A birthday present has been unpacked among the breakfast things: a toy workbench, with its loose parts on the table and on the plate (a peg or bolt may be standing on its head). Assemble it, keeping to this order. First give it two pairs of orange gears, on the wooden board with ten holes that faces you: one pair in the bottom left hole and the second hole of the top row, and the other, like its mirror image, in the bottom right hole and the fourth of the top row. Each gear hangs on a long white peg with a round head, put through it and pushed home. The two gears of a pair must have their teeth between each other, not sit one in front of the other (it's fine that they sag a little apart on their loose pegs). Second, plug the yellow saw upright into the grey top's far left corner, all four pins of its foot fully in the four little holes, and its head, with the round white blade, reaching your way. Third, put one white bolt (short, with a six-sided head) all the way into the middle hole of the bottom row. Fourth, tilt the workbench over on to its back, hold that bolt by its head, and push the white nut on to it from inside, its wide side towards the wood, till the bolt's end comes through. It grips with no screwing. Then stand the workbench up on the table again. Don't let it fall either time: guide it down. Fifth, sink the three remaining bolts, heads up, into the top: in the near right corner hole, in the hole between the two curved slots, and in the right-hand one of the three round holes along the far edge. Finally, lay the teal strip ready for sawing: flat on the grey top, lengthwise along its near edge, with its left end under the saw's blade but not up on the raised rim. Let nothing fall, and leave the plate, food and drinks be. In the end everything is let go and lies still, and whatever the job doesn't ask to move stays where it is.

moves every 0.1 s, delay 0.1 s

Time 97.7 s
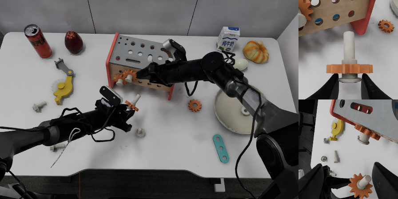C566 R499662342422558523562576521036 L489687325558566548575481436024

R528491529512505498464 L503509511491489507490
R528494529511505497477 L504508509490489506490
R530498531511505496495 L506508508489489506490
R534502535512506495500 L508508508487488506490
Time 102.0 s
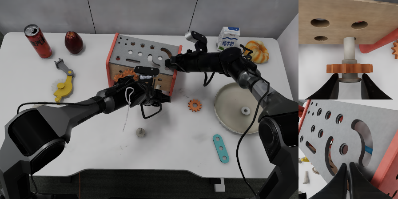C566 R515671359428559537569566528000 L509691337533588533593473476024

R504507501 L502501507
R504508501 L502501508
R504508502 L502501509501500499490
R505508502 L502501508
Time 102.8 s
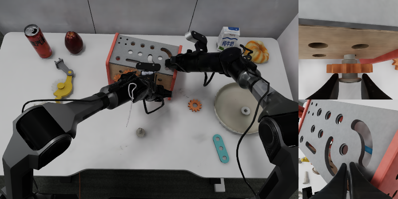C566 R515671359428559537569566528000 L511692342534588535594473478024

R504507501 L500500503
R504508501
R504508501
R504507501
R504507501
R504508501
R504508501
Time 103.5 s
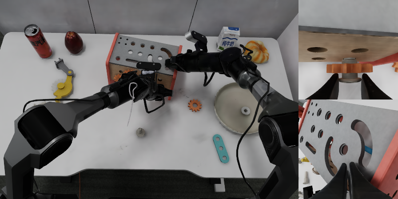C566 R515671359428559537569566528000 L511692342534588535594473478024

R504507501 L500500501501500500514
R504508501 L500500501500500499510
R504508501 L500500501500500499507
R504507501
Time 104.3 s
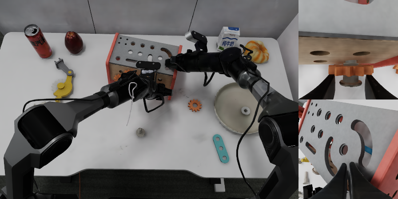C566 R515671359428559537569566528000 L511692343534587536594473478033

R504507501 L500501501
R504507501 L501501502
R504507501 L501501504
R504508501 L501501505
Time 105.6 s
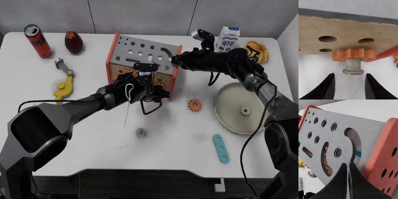C566 R524666360436559549576560527000 L507690339533588535594473480033

R525477499510509497500 L473492488499493501500
R521482496508510497500 L465496493499489501500
R520484495508512497500 L457498495499486501500
R517488493506513497540 L453499496499484501500
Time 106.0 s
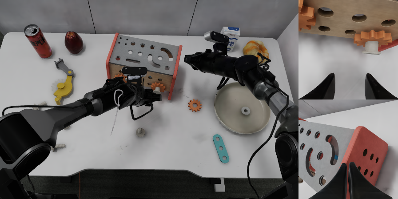C566 R533667360447561560583552520000 L497688335528589536596474489033

R514493490505513497540 L453499494499484501500
R511497488504513498540 L454500493499485502500
R503492491504508500540 L468499495500490501500
R500495489503508500527 L469500494500490501511
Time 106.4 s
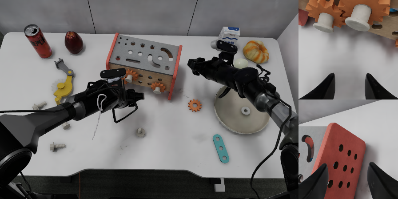C566 R540671357461563567588546507060 L482689334521590539597475506033

R499500486502509498512 L465501492500489501511
R499506482501511497500 L458502489499486501506
R498500487501508499500 L469501492499490501500
R498501486501508499500 L469502491499490501500
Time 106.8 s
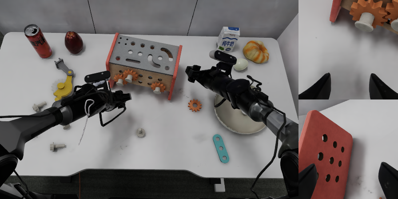C566 R541678353473567569591541495072 L471689332515590540595476519043

R498504484501508497500 L465503489499489502500
R498510479500509495500 L458505485499486502500
R497503486500507498500 L469503490500490501500
R498503486500507497500 L470504488500490501500
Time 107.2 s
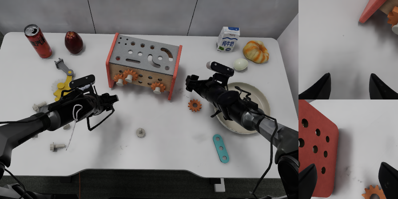C566 R543685347485570570593535485072 L460691329509591540592478531043

R497507483500507495500 L467504486500489501500
R497513478499508493500 L460506483499486501500
R496508485500506496500 L470504487499490501500
R497507486501507496500 L471505486499490502500
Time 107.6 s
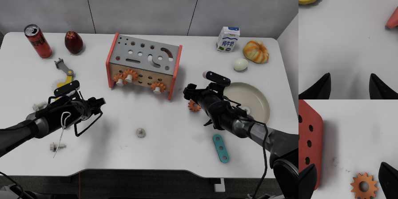C566 R544691341498573569594524477072 L449692325503591540588478542043

R496506486502506496500 L470505484499489502500
R495507485502506494500 L468506482499488501500
R495506488501506496500 L470506484499489501500
R493502492502505497500 L476505486500491501500
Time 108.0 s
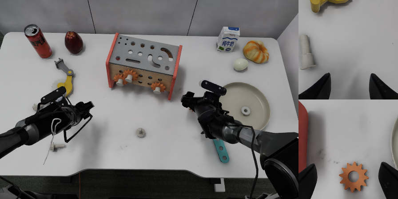C566 R545696337510572568594515470072 L440694321498592539583480552043

R492500494502503498500 L480504488500493501500
R491498495503502499500 L484503489500494501500
R491497496503502500500 L486503491500495501500
R491496497502502501500 L488502492500496501500
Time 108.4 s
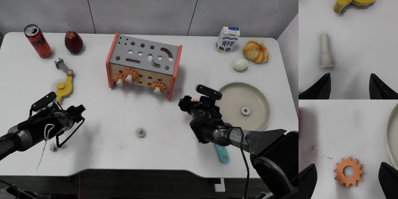C566 R545698335516571569594510468072 L435695318495592539579480558043

R492496498502501501500 L489502493500496502500
R491495498502501502500 L490502493499496502500
R490495499503501502500 L489502493499496501500
R490494499503501502500 L489502492499497501500
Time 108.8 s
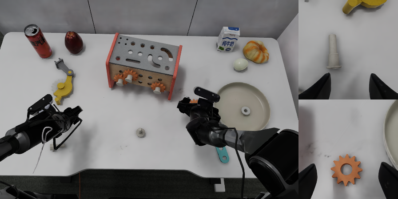C566 R545699334519570569594507467072 L433696317493592539576480561043

R491494500502501503500 L491502493
R491493501502500503500 L495502495
R491492501502500504500 L497501496
R490491501502500504500 L498501497
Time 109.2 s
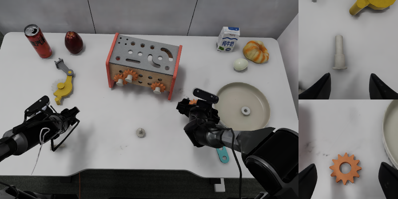C566 R545699334521570569594505466072 L431696316492592538576480562043

R490491501502500504500 L497501497
R492492502502500504500 L498500497
R494492502502500503500 L498500497
R496495502 L498500498
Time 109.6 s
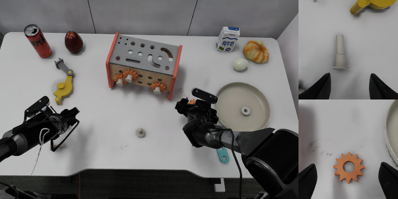C566 R543698334520569569594508466072 L431696316492592538575480563043

R497497501 L498500499
hold
hold
hold
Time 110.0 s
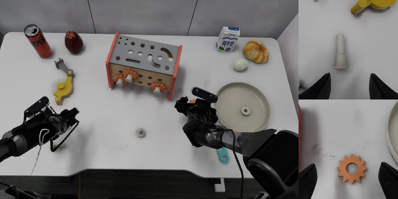C566 R543697335519569570594509466072 L431696315492592538576480563043

hold
R502513504497501498500 L499509500496500502500
R503523508495502497500 L498516500493499503500
R504525507495502497500 L498516501493499503500
R506524506495502497500 L498517503493499503500
R506521505496502497500 L498518503493498503500
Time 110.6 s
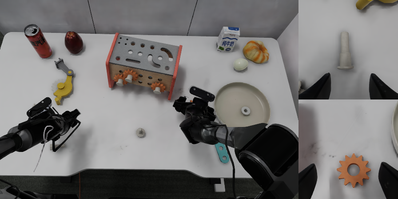C566 R543703337522571567593506464072 L430701315489594532576487564043

R505519506496502497500 L497519503493498503500
R505515504497501498500 L498513503495499502500
R505514503497501498500 L499510503496499502500
R505514502497501498500 L499509503497499502500
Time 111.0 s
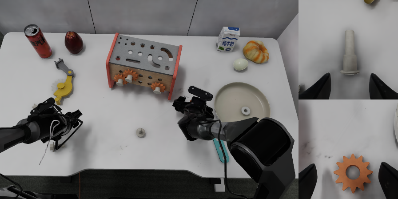C566 R543706338524572565592504462072 L430706315486596526575493565043

R505514503497501498500 L499509503496499502500
R504512502498501498500 L499507503497499501500
R504509501 L500507503497499501500
R504507500 L499509502497499501500
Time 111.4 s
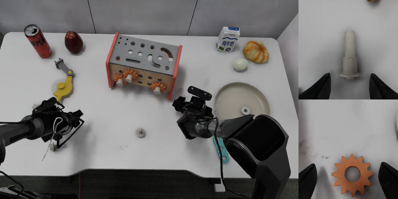C566 R543709339525573564592502461072 L429708315484596523575496566043

R504505500 L499510502496499501500
R504505500 L500507502
R504504500 L501504503
R503503500 L501502502
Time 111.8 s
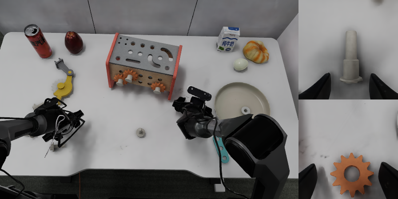C566 R544710339526573563592501461072 L429710316483596521575499566043

R502502500 L500502501
L500501501
L501502501
L501501501
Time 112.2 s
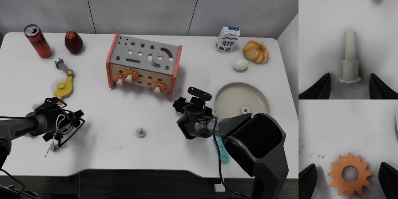C566 R544710339526573563592501461072 L429710316484597520575499566043

hold
hold
R501500500500500500460 L500500500500500500460
R501500500500500500460 L500500500500500500460
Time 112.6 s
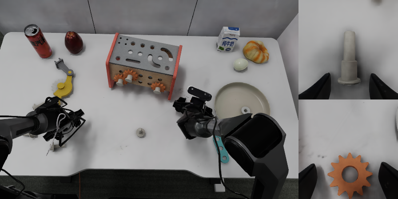C566 R544710339526573563592501461058 L429711316483597520575499566029

R500500500500500500460 L500500500500500500471
R500500500500500500460 L500500500500500500477
R500500499500500500460 L500500500500500500477
R500500500500500500460 L500500500500500500477
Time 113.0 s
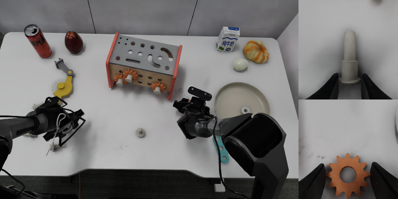C566 R544710339526573563592501461051 L429711316483597520575499566024

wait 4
R497485494502498502490 L502486499506501498490
R493469489504496505490 L504472498511503496490
R483462486504491510490 L510468499514508494490
R472463485502487514490 L518472499513514493490
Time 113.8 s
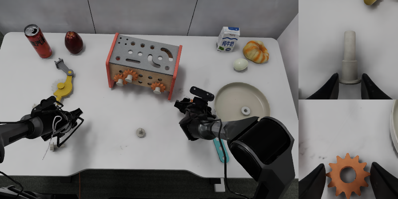C566 R544703337522571567593506463051 L430704316487595528575491565024

R475477488500489511490 L516484499509512495490
R471483489498487512490 L521491501507516495490
R468485489497485513490 L525496502506519495490
R462481487497482515490 L531496503507523494490
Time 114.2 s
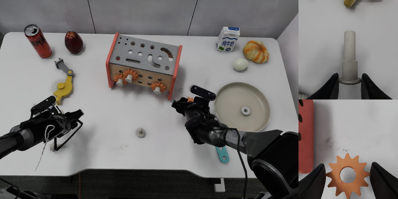C566 R535696334503574568595520474051 L435700316496593536584484552024

R459478486497481516490 L533496504508524494490
R460476486496481516490 L533495503509524495490
R461475485496481517490 L532494503510524495490
R461472485496481517490 L532492503511524495490
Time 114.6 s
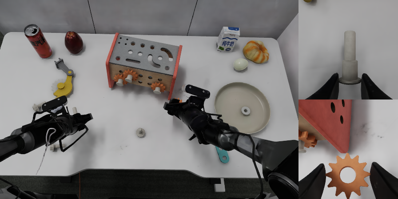C566 R523690330478574563593535492051 L444699317510590542593477528024

R459468486497482518490 L532490503512524496490
R470475491498487512490 L523492501509517496490
R471474492497488513490 L523491501510516497490
R469471491496487514490 L524490501511518497490
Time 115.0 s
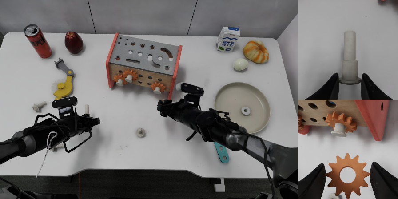C566 R514683326458571556587548505051 L452698318522586546596472508024

R474475492496490512490 L520491500509515497490
R471474493496488512490 L522489500511516497490
R468472495495487513490 L524488500513518498490
R473476497496489511490 L520489500511515498490
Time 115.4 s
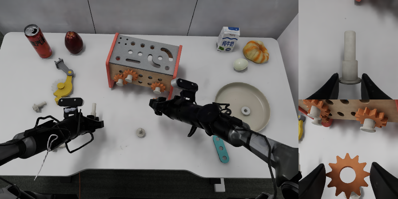C566 R505676325442567547579560512051 L458695318531581549595471488024

R470479499493488511490 L520487500512514498490
R467481503492487511490 L521486500513514497490
R472484503493489509490 L518487500512513498490
R470486506492487508490 L518485500513513498490
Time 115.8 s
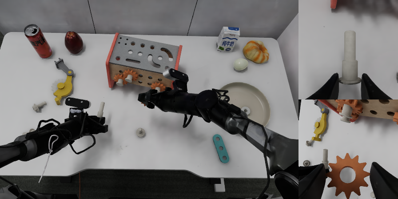C566 R496670327430562535570570516051 L463693318540575553592472471024

R468489510491487507490 L518485500513513498490
R471491510491488506490 L517485499513512497490
R474495508492488504490 L517484499513511497490
R478498507493489503490 L516485499513511498490
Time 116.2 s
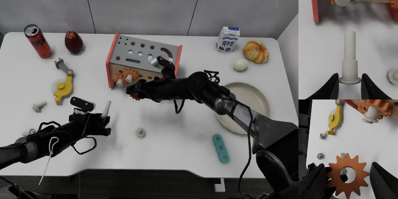C566 R487668331423560521563575518051 L468690318547569555587476457024

R480499506494490502490 L515485499512510498490
R485499504495492502490 L512486499511508498490
R489499499496494502490 L510488498509507498490
R492500495497495501490 L508489498508506498490
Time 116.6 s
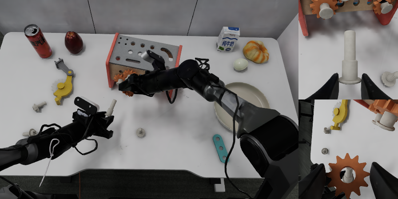C566 R482669333421560511561577518051 L471687318552564557583481447024

R493501493498496501490 L508489498507505498490
R492501492499496500490 L508489498507505498490
R492500491499496501490 L508490498507505498490
R491500490499496501490 L508490498507504498490
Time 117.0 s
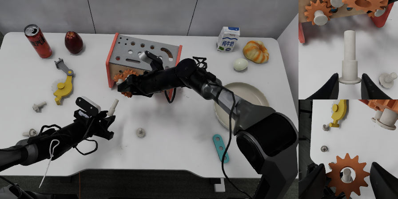C566 R481671333421561508561577518051 L472686318554561558580484443024

R492498491499496501490 L507491498506503498490
R493497492499497501490 L505492498504502498490
R494496493499497501490 L503494498503502497490
R495495494 L503494498503501497490
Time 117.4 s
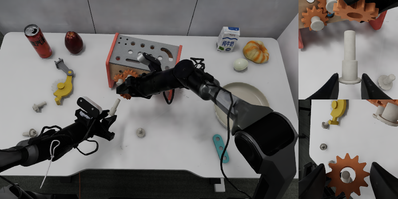C566 R480672332421561507561577518051 L473685318555559559579486441024

R495495495 L503494498503501497490
R495495495 L502495498502501498490
R496496496 L502495498
R497498497 L502496499
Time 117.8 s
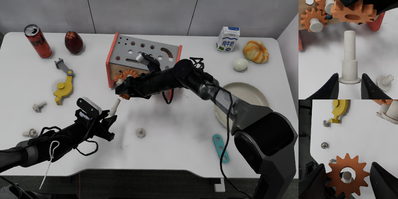C566 R479671331421561505560578519051 L473684318556558560579485440024

R499499499 L502498499
hold
hold
hold
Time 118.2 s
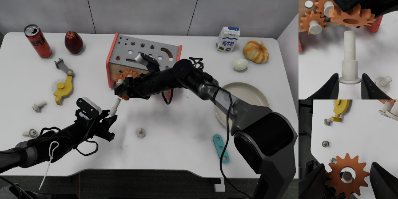C566 R479671330420560505560578519051 L474683318557557560578485440024

hold
R499501500
R497502500
R496503498
R495504496500499500490
R496504496
R497505496499499500490
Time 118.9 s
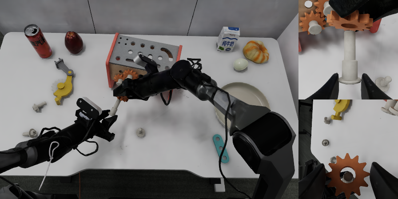C566 R478672329420560503560578520051 L474683318557557560578485440024

R497505495
R497506495499499499490
R497506494
R497507493499499499490
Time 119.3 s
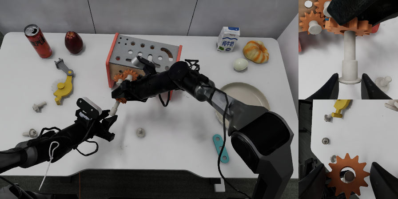C566 R476673328420560502560578520051 L474683318557557560578485440024

R498507494
R498507494499499499490
R497508494499499498490
R498508495
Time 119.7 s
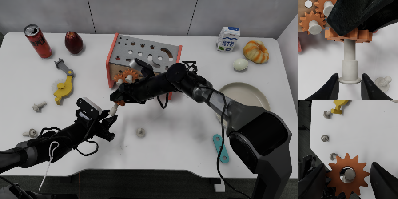C566 R475674326421561500560578520051 L474683318557557560578485440024

R499506496
R500504498
R501504499
R501504499
R501503499
R501503499
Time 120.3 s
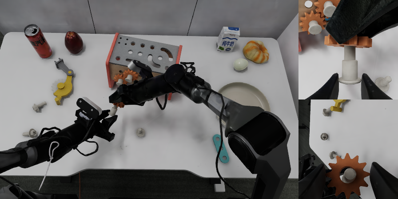C566 R475675325421561499560578520051 L474683318557557560578485440024

R501503500
R501502501
R501501501
hold
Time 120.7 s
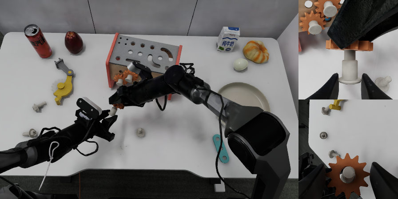C566 R475675325421562499560577519051 L474683318557557560578485440024

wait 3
R499501498499499500490
R498502496
R498503496
R497504495499498500490
R496505494
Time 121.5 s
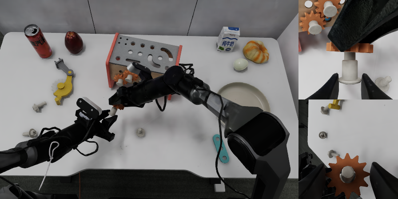C566 R475676324422562498561577520051 L474683318557557560578485440024

R497505495
R496505495499498499490
R496506494
R496504495
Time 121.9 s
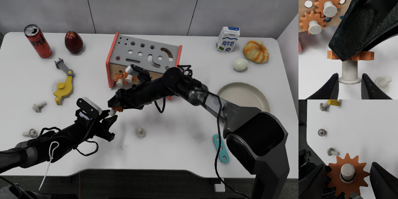C566 R474677322422563496561577520051 L474683318557557560578485440024

R496504496499499500490
R496506494498498500490
R496505494
R497504496
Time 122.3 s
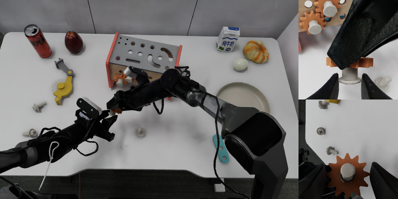C566 R473678321423563495561576520051 L474683318557557560578485440024

R498502497
R499501498
R499501498
R499501498
R499501498
hold
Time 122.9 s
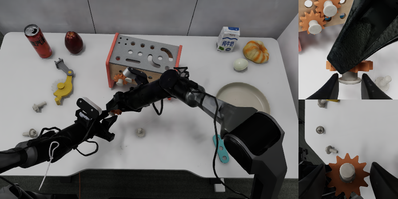C566 R472679321423563495561577520051 L474683318557557560578485440024

hold
hold
hold
hold
R500499500500500500520
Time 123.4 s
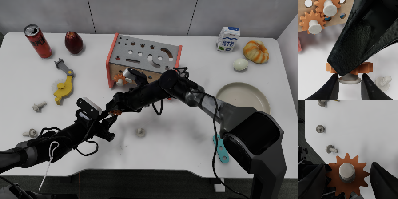C566 R472679320422563494561577520051 L474683318557557560578485440024

R500499500500500500520
R500499500500500500517
hold
hold
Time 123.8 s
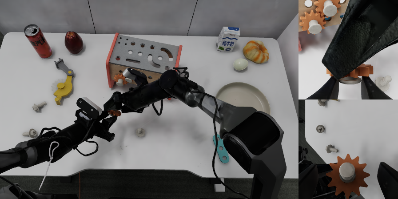C566 R472679320422563494561577520070 L474683318557557560578485440024

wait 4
R508491510502503501500
R516482519503506502500
R516481519504506502500
R520478524504508502500
R523478526505509501500
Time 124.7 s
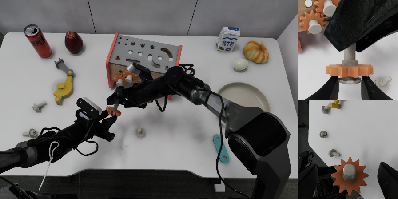C566 R476674325421561500560578519070 L474683318557557560578485440024

R524478528505510501500
R525479532505512500500 L505502505497500501490
R526481536505514500500 L511503510494499503490
R526481541505516499500 L515505514491498505490
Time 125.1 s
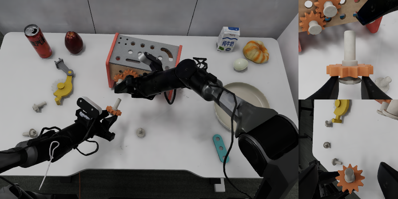C566 R483668332421560509561578515070 L475683319557558559578485440024

R520484534505513499500 L511507510492498505490
R519485536505513499500 L511509511490497506490
R520486539504514500500 L514509513487495507490
R524485545504516500500 L518509516485494508490
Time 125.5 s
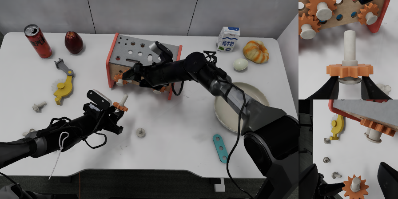C566 R488664342423561520563577508070 L481684323552566554580485442024

R520489537504513500500 L514508511489496507490
R520494537502513499460 L513508508489495507490
R521498540501513499460 L514507508488494508490
R525498546501515499460 L516505509487493510490
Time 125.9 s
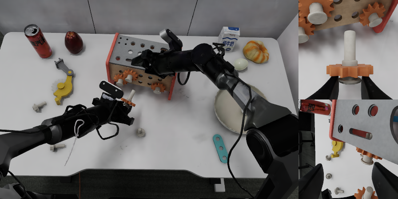C566 R494661352426560531563577501036 L487685327544575549584484448024

R521499537502512499464 L511504506490495508490
R522502537501513499477 L510504504490493509490
R523506538499513499500 L512503503489492510490
R527508543498515499500 L515501503488490510490
